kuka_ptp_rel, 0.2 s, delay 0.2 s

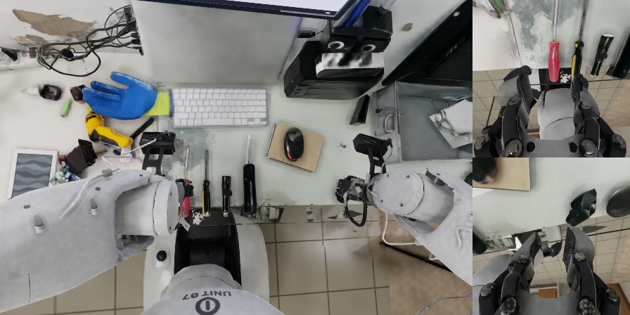R joints -94 58 75 -128 69 20 30, 289 -362 117, 8 -2 -100, -25 -97 0, 35. L joints -60 -76 50 -125 -102 33 -11, 298 76 132, 12 -8 -99, -2 -100 8, 51. Camera 303 1 757, 10 -12 -99, -2 -99 12

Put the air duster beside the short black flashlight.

R: GRIP(35.1)
L: PTP_REL {A1 -1.26, A2 3.67, A3 2.53, A4 -1.85, A5 3.77, A6 -0.48, A7 -0.94}
L: GRIP(52.0)
